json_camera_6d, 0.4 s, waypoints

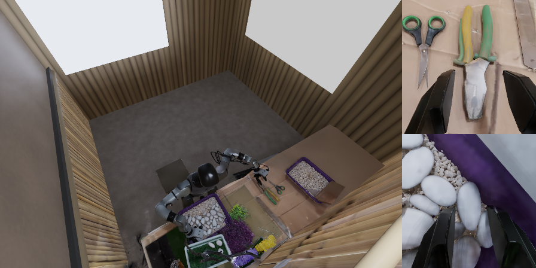R -24 693 1234, 47 71 52, -26 67 -69, 28. L 475 367 1422, 48 87 9, -80 47 -37, 46. Camera 1433, 0 -60 -80
{"right": {"position": [-0.024, 0.693, 1.234], "rotation": [0.840, -0.191, -0.508, -0.264, 0.674, -0.690], "gripper": 0.028}, "left": {"position": [0.475, 0.367, 1.422], "rotation": [0.370, -0.105, -0.923, -0.798, 0.473, -0.374], "gripper": 0.046}}

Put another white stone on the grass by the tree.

{"right": {"position": [-0.024, 0.696, 1.237], "rotation": [0.842, -0.184, -0.506, -0.268, 0.673, -0.690], "gripper": 0.012}, "left": {"position": [0.475, 0.367, 1.421], "rotation": [0.377, -0.102, -0.920, -0.798, 0.469, -0.379], "gripper": 0.046}}
